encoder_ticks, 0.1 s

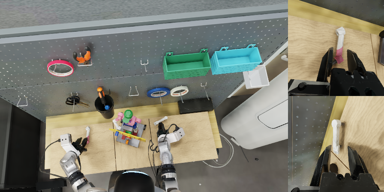R joints -21 7 -1 25 68 6 -26, 356 -93 88, 75 6 -66, -59 -40 -70, 31. L joints -8 22 41 20 2 32 -50, 258 316 83, 76 -15 -63, 5 -96 29, 28. Camera 75 -10 1257, 36 2 -93, 8 -100 1
1804,2126,2040,2329,2825,2114,1749,31,1962,2298,2512,2277,2066,2407,1480,28

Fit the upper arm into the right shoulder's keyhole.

1800,2130,2050,2328,2818,2116,1752,31,1961,2300,2503,2278,2068,2415,1475,29
